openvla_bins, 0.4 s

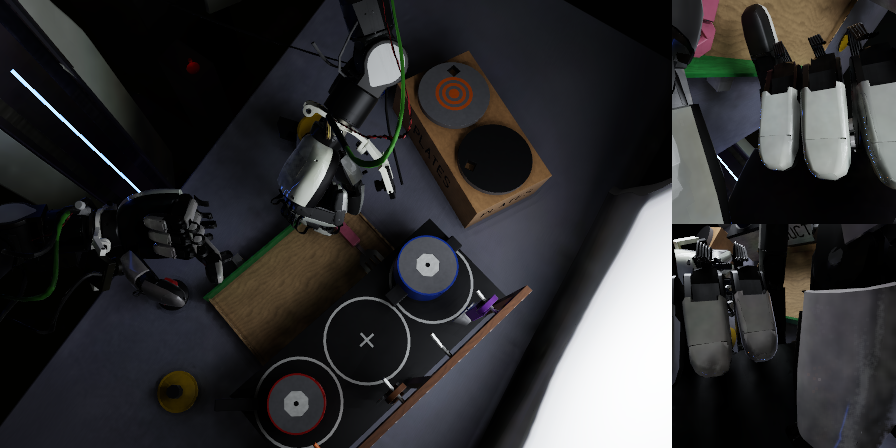R -168 75 667, 53 85 -3, -77 47 -44, 33, tips 45 100 69, 47 42 74, 22 74 7, 36 73 -8, 46 74 -26. L 6 -8 827, 1 29 96, -75 64 -18, 30, tips 47 -96 65, 47 -40 69, 24 -71 8, 36 -69 -6, 50 -67 -21. Camera 833, 0 -28 -96

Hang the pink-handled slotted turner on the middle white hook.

128 128 128 128 128 128 78 128 128 128 128 128 128 128 128 128 128 128 128 128 128 128 131 135 142 128 129 128 0 128 133 127 128 123 127 128 128 128 128 128 128 128 128 128
